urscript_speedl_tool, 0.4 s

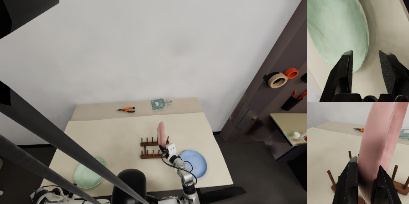R 63 823 443, -56 16 81, 83 9 56, 10. L -435 964 247, 32 78 53, -39 62 -68, 27. Camera 1020, 2 71 70, 100 -2 0

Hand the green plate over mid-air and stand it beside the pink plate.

speedl(in_tool([-0.097, 0.015, 0.013, -0.02, -0.04, 0.01]), a=5) # right
rq_move(255) # right
speedl(in_tool([0.001, 0.004, 0.048, -0.01, 0.00, 0.00]), a=5) # left
rq_move(171) # left
